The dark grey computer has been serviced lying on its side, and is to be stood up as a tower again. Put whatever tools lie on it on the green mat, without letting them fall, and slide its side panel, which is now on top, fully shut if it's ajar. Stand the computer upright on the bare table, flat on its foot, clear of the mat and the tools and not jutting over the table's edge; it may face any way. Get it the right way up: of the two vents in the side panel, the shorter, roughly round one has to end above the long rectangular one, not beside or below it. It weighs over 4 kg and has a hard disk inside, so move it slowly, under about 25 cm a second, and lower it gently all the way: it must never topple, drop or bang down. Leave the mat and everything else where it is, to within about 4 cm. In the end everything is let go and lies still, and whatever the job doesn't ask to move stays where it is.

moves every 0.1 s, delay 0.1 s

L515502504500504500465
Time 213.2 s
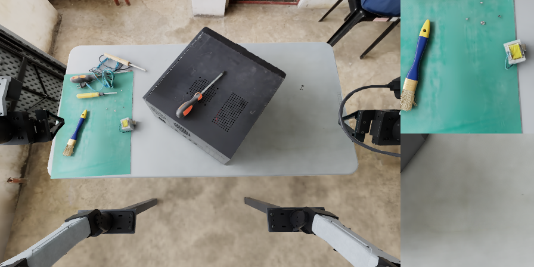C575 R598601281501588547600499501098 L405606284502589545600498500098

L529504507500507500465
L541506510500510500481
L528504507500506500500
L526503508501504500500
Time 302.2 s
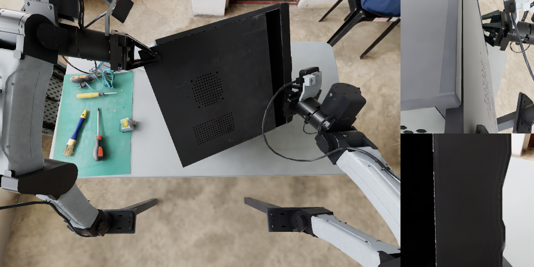C575 R569632318469547583594502534027 L477589316591540507532440426012

R508509485499508499490 L508483499514509494490
R508509484498508499490 L509482499514509494490
R509510483498509499490 L509482499515509494490
R509510482498509498490 L509482499515509494490
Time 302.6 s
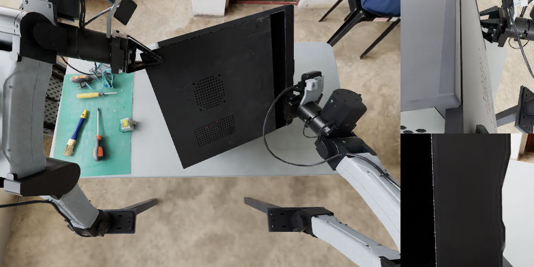C575 R570632316471544585595502532027 L479588313591542506531444423012

R508511481498509498490 L509483500516510494490
R508511480497509498490 L509484500516510494490
R508512479497509498490 L509484499516511493490
R507512478497509498490 L508485498516511493490
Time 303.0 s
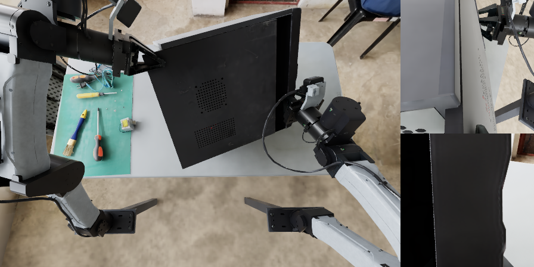C575 R570632313474541587596502527028 L481586310590544504529449419012

R507513478497509499490 L508485497517511493490
R507514477497509499490 L508486496517511492490
R506515477497509499490 L509486495517511492490
R506516477496509499490 L509485493518512493490
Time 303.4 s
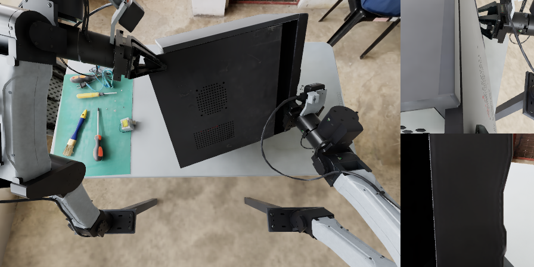C575 R571633310479538590597500523028 L481586308589545502526454415012

R505517477496508500490 L509484491518512493490
R504518477495508501490 L510483489518512493490
R503519476495508501490 L509483487519512493490
R502520477495508501490 L509484485519512493490
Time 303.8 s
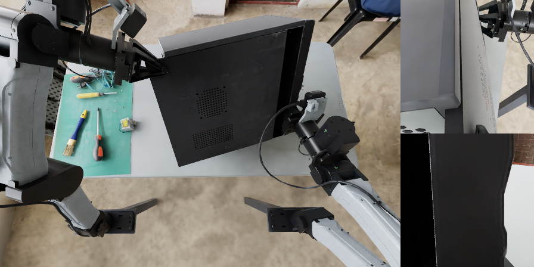C575 R572634306484535592598499517028 L482587306589546501522459411012

R502521477494507501490 L508484485519512493490
R502522477494507502490 L509484485518512493490
R501523477494507502490 L509484485518512493490
R501523477494507502490 L508485484518512493490
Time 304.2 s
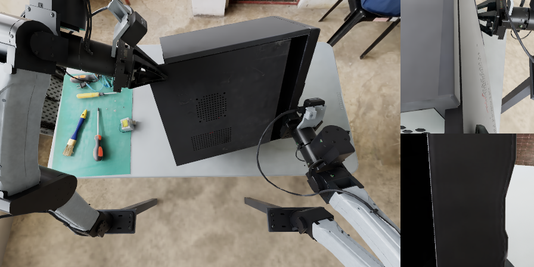C575 R571635302489532594599498513028 L482588302588547499517466408012

R500524478493507502490 L508486484518512493490
R500525479493506502490 L507487484517511493490
R500525479493506503490 L507487484517511492490
R499526480493506503490 L507487484517512492490
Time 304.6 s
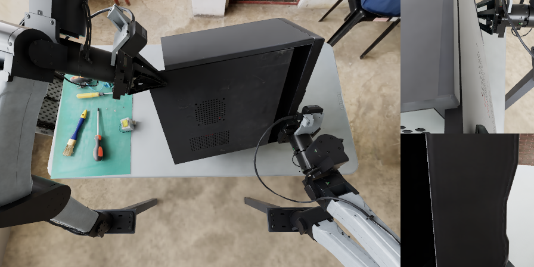C575 R571636299493530595600497508029 L482589299588548499514472405012

R499526480493506503490 L507487485516512492490
R499527481492505504490 L508487486516512492490
R499527482492505504490 L507487485515512492490
R499527482492504504490 L507487485515512492490
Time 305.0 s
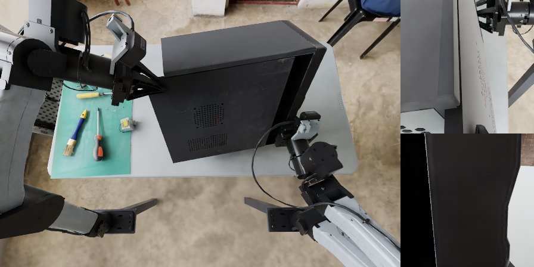C575 R570637296497527596600496504029 L481590296587548499510478403012

R499528482491504504490 L507488485514511492490
R499528483491504504490 L507488485514511492490
R499528484491504504490 L507488486513511492490
R499528485491504504490 L507488487513511492490
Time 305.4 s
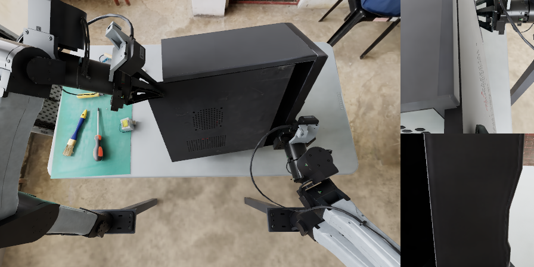C575 R569638294499525597600496502029 L480591294587549499508483402012

R499527487490503504490 L508487490511511492490
R500526488490502504490 L508487491510510492490
R500525489490502504490 L508486492510510491490
R500525489490502504490 L509486492510510491490
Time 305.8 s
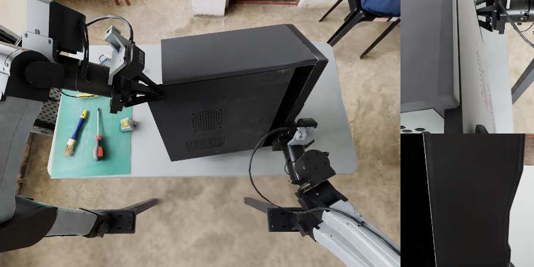C575 R569639293501525597600496500029 L480591293587549499507485401012

R500525489490502504490 L509486492510510491490
R500525490490502504490 L509486493509510491490
R501525490490502504490 L509486493509510491490
R500525490490501504490 L509486493509510491490
R500525490490501504490 L509486493509510491490
R500525490490501504490 L509486493509510491490
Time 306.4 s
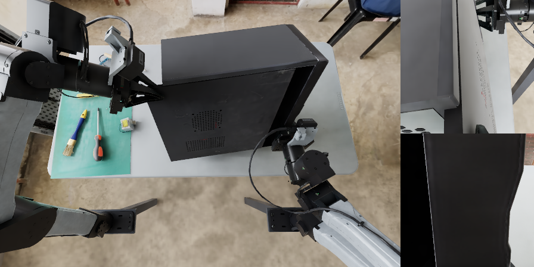C575 R569639293501525597600496500029 L480591293587549499507486401012

R500525490490501504490 L508486493509509491490
R500525490490501504490 L508486493508509491490
R500525490490501504490 L508486494506508491490
R500524490490501504490 L508486495505508491490
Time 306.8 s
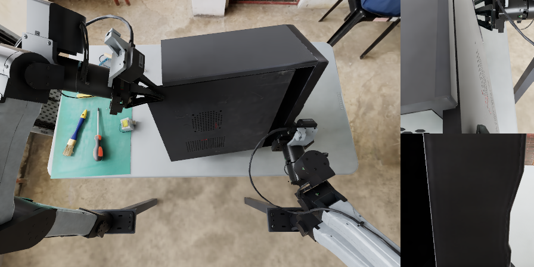C575 R569639293501524597600496500029 L480591292587549499505489401013

R500524490489501504490 L508486495505507491490
R500500500500500500490 L500500500500500500490
hold
L502497504
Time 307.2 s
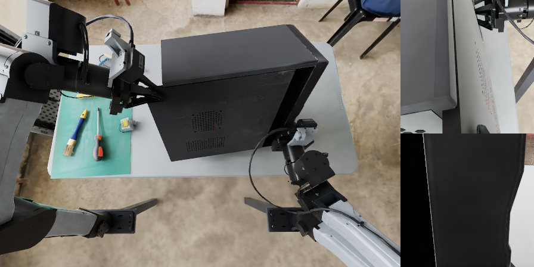C575 R569639293501524597600496500029 L480591292587550499504490401013

L504494508
L505491511
L507488515499501497490
R501501498 L509486520498502495490
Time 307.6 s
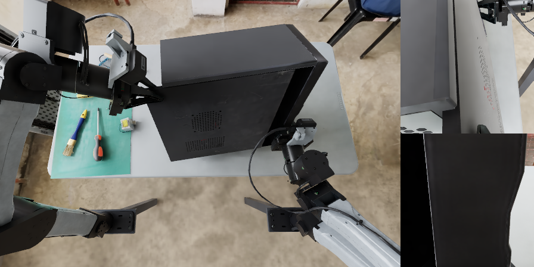C575 R569639293501524597600496500029 L480591292585553501506492401014

R501500498 L511482525497502494490
R501500498 L512480528497502493490
R500500497 L510483527497501491490
R499501497 L510483528498500490490
